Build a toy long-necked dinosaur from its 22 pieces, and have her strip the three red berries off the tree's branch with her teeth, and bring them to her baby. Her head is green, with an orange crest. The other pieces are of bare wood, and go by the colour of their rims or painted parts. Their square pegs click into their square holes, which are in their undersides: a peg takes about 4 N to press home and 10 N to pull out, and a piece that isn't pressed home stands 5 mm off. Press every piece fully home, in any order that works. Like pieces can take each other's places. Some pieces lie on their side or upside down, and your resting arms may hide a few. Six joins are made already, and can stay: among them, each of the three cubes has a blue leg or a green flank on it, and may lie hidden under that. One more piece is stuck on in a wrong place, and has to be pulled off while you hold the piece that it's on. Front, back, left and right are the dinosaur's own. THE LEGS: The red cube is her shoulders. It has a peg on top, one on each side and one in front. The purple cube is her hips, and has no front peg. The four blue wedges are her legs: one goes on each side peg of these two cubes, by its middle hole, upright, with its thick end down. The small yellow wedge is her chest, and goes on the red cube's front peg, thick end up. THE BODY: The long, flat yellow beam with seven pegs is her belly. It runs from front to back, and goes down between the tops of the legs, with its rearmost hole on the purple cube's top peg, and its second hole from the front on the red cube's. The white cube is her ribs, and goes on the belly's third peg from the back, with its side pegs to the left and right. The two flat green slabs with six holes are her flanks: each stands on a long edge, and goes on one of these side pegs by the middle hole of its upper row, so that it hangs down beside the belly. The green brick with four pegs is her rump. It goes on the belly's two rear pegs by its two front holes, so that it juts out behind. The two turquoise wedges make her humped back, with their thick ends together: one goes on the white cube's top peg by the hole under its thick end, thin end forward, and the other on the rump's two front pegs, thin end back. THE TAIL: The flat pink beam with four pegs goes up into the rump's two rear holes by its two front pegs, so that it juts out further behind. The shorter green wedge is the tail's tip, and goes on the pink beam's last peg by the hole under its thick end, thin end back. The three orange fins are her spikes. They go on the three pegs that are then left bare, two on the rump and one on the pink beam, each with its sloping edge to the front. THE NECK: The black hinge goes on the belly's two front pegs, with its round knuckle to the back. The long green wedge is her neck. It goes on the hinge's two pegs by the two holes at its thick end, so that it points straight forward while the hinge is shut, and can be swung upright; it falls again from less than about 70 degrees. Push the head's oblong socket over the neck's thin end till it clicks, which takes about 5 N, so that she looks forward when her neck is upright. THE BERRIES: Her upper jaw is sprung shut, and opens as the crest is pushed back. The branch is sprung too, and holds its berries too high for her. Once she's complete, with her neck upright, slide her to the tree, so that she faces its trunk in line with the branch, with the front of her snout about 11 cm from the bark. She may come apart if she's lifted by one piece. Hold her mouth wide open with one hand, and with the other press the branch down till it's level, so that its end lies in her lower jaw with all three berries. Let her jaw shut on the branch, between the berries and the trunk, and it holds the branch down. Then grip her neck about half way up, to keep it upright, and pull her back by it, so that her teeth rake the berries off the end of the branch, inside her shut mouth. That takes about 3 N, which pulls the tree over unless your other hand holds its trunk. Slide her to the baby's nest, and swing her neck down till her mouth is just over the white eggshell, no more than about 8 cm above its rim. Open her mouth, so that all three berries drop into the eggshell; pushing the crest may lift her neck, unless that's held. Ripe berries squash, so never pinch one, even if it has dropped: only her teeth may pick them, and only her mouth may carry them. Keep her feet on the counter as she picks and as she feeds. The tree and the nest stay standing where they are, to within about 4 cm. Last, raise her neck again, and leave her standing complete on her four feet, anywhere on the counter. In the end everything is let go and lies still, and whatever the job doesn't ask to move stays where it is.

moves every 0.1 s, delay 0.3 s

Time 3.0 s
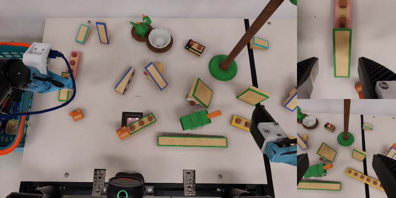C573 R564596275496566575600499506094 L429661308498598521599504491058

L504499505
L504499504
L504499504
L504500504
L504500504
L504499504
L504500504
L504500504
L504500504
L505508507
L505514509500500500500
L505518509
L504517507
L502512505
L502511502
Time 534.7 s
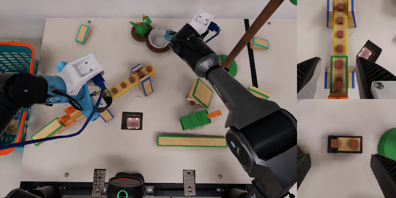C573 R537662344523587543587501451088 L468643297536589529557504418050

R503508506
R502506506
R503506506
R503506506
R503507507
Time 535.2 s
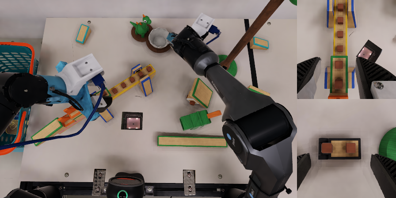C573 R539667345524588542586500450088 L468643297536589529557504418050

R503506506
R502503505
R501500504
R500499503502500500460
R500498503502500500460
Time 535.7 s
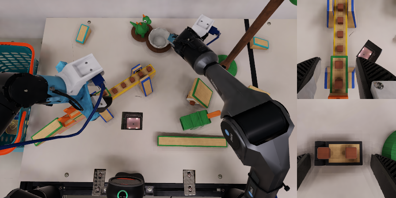C573 R540670347524588541586500450088 L468643297536589529557504418050

R500499502501500500460
R499500501500500500460
R499500501500499500460
R500499501500499500460
R500500500
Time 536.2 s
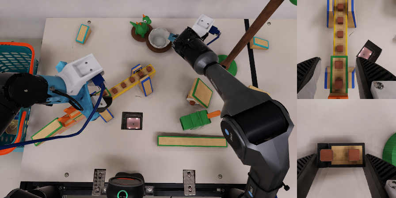C573 R540670348525587542586500449063 L468643297536589529557504418050

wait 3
R500487500 L495491499501497500500
R500475500 L489481497501495500500
R487469498500494500490 L481477494501492500500
R475466496500489501490 L476475493502490499500
R474472496501488501490 L479480495502491499500
R466476495500485500490 L488488498501495500500
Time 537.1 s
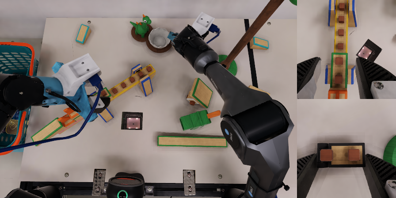C573 R539666348524587543587500451063 L465640295535589531561504421050

R461477495500483500490 L496496499
R463478495500484500490 L499498500
R461479494501483501490 L500497502
R459480494501482501490 L501497502
R464483495501484500490 L501497502
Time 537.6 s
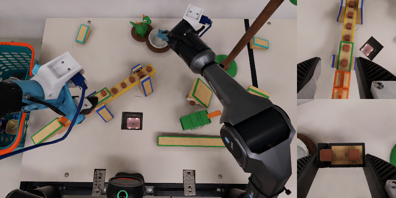C573 R527659347515587546595500470063 L460635294532588534567504426050

R461485496501483501490 L501497502
R457487495501482501490 L501497502
R463491496500484501490 L501497502
R460496495500483500490 L501497502
R457500495500481500490 L501497502
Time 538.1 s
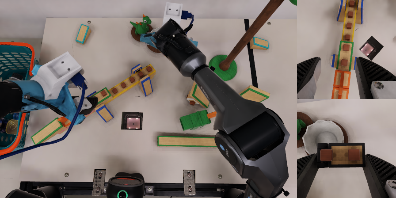C573 R511653345503587549600500494063 L460635294532588534567504426050

R463501495500484500490 L501498501
R459503496501483501490 L500499501
R456505496501481501490
R460505497501483502490
R459508496501482502490
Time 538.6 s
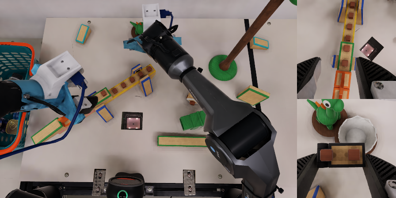C573 R497655344493588547599499516063 L460635294532588535567505426050

R460509497501483502490
R461508497501484501490
R471504497501489501490
R476504497501491502490
R480505498501492502490
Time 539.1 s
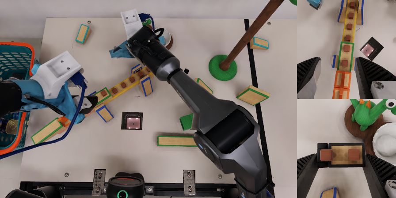C573 R485660343483588544593500536063 L460635294532588535567505426050

R481506499501493502490
R481505499501493502490
R483503499501494502490
R484501499502495502490
R485500499502495502490
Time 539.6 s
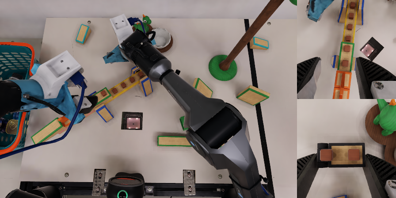C573 R479664342479588542589500545063 L460635295532588535567505426050

R485500499502496502490
R485501499501495502490
R487499499501496502490
R490497499501497502490
R491495499501498502490
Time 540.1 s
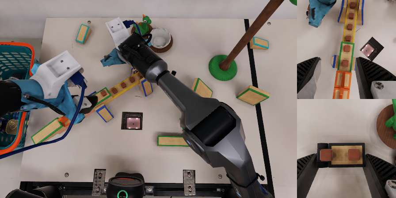C573 R476667342477588541587499549063 L460635295532588535567505426050

R492494499501499502490
R492494499501499502490
R492495499
R493495499
R493495498
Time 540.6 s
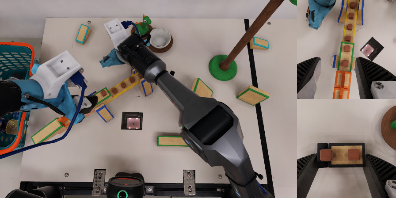C573 R475668342476588541586500550063 L460635295532588535567505426050

R494495498
R494495498
R494496498
R494496498
R494496498
R494495498
R494496498
R494496499
R495496499
R495496499
R495496499
R495496499
R495496499
R495496499
R495496499
R495496499
R495496499
R496496500
R497496500
R498497501
R499498501
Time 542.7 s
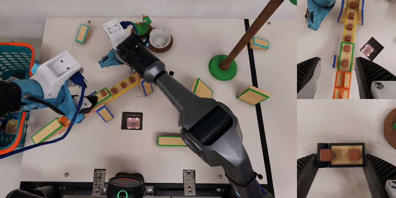C573 R474667341476588541586500551063 L460635295532588535567505426050

R499498501
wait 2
R499502500
R499505500
R499508500
R500509499
R501510499
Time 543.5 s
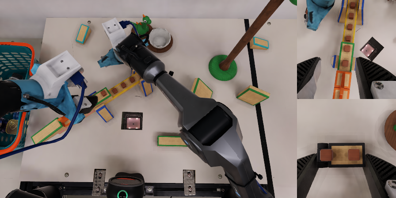C573 R473667341475587542586501551063 L460635295532588535567505426050

R502509499
R502509499
R502509499
R502508499
R502507499
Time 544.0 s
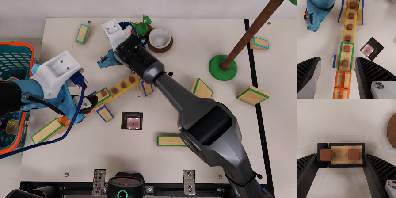C573 R473668342474587542586501551063 L460635295532588535567505426050

R502506499499500500521
R502505499500500500521
R502504499500500500517
R503502500
R503500500
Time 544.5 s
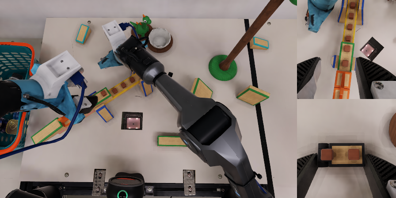C573 R473670341474587542586501552081 L460635295532588535567505426050

R502500500
R502500500
R503499500
R503499500
R502499500
R502499500
R502499500
R502499500
R502499500
R502499500
R502499500
R502499500
R502498501
R501498501
R500498501
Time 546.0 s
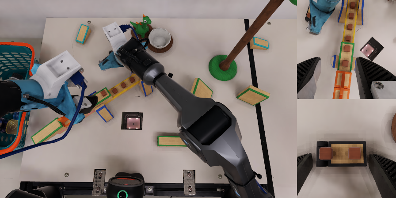C573 R473671341474587541586501552083 L460635295532588535567505426050

R500497501
R503486495
R506476489
R512466485
R516461484500501500500
R517465484
R520467485499503499500 L503494510500501500507
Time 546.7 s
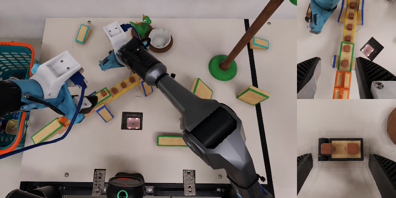C573 R475663338473587542586501552083 L460635295532588535567505426050

R523469485499503499500 L506488520500503500507
R526468485499504499500 L507484527500504500500
R529468487500504499500 L508490533500505500500
R532469489500505499500 L508497537499505500500
R535470490501505499500 L509501540499506500500
